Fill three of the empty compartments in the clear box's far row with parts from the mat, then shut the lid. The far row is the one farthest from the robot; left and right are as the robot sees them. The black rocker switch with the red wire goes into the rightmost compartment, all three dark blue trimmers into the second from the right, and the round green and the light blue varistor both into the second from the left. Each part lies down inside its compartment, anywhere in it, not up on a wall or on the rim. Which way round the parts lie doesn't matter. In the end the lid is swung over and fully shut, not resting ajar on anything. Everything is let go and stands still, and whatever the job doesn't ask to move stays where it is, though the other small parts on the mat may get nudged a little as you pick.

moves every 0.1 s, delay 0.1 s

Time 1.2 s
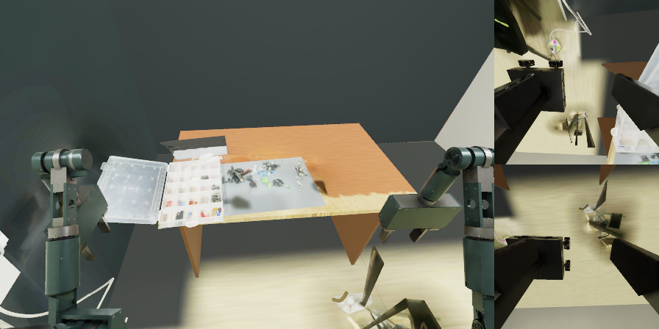C541 R607648343501600499600499503080e616631281 L396651341500600495499505600080e418632282 E500541

B519497480
B519497480
B519496480
B519496480
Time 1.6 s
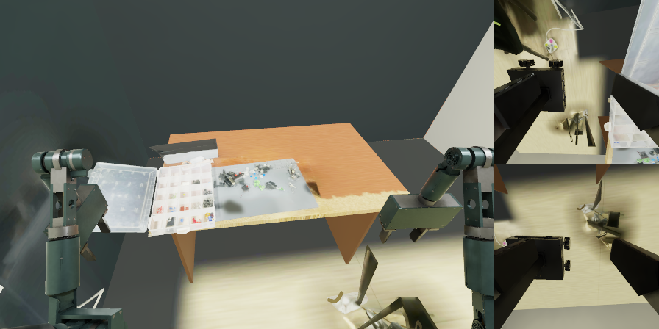C541 R610649339501600499600499502080e619632277 L399652337500600495499505600080e421632278 E500541

B518496480
B518497480
B518497480
B519497480
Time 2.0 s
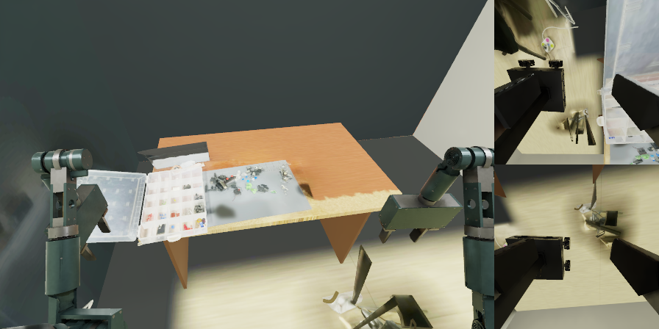C542 R606647338501600499600499501080e614631275 L395651339500600495500505600080e416631279 E500541

B519497480
B519496480
B519496480
B519496480
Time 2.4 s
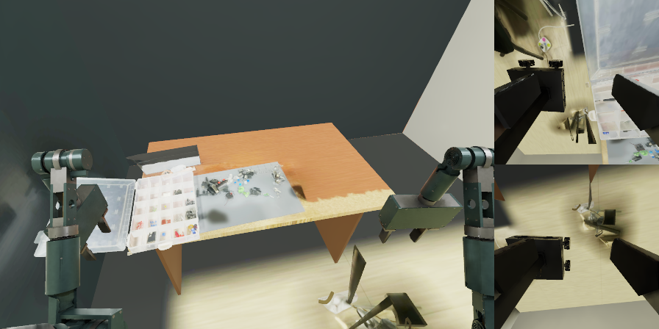C541 R608647341501600499600499503080e618630278 L398650338500600495498505600080e420630279 E500541

B519497480
B519497480
B519497480
B519497480
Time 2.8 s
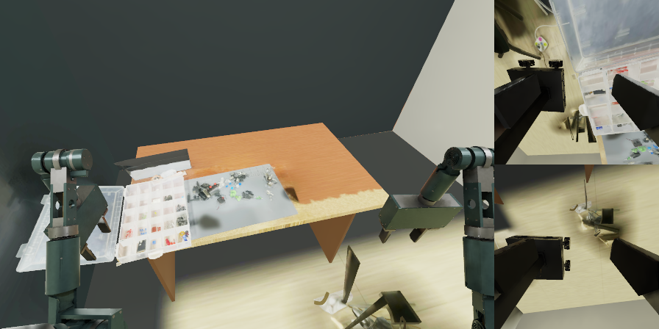C541 R607653343501600499600499502080e616636280 L396656341500600495499505600080e418636282 E500541

B519497480
B518497480
B518497480
B518497480
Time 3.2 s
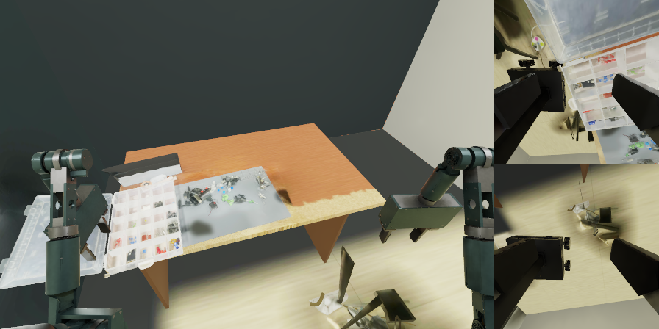C541 R608649341501600499600499502080e617632278 L398652340500600495500505600080e419632281 E500541

B519496480
B519496480
B519496480
B519497480
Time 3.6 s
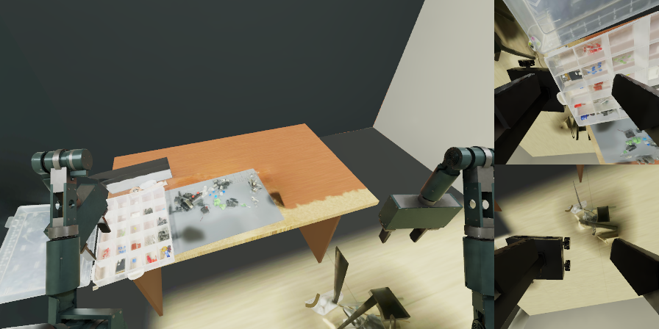C541 R608651338501600499600499502080e617634276 L398654337500600495499505600080e419634278 E500541

B519497480
B519497480
B519497480
B519497480
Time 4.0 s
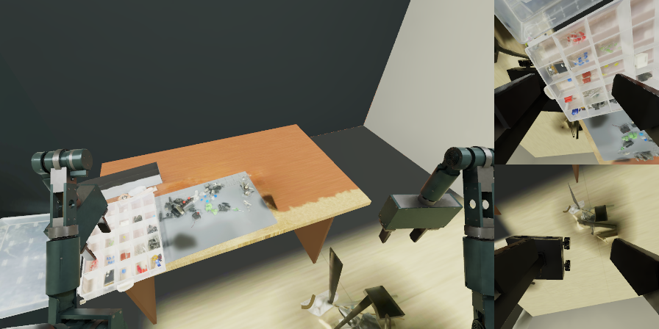C541 R605648343501600499600499502080e614631281 L394651341500600495499505600080e416631282 E500541

B519497480
B519497480
B519497480
B519497480
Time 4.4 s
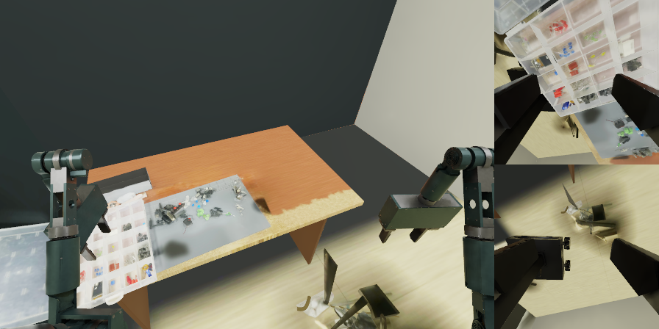C541 R605650339501600499600499502080e614633276 L394653338500600495499505600080e416633278 E500541

B519497480
B519497480
B519497480
B519497480
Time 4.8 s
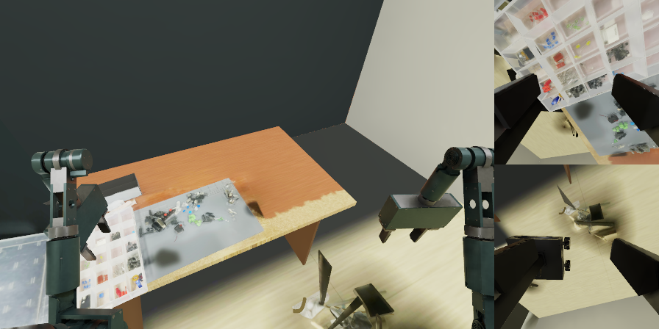C541 R605647343501600499600499503080e615630280 L394650340500600495499505600080e416630281 E500541

B518497480
B518497480
B519497480
B514498486
